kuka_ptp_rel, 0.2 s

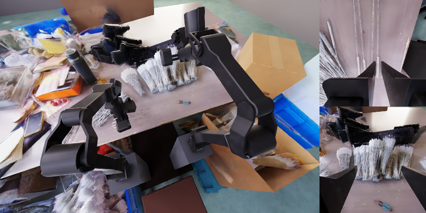R joints -1 69 75 -44 1 -1, 350 -198 294, 79 -3 -62, -2 -100 2, 86. L joints -14 89 55 -57 0 71, 242 133 52, -1 0 -100, -100 -8 1, 9. Camera -72 29 621, 49 -17 -85, -33 -95 -1

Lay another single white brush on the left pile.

L: PTP_REL {A1 -2.91, A2 1.47, A3 -0.86, A4 2.43, A5 0.03, A6 -3.12}
L: GRIP(10.7)
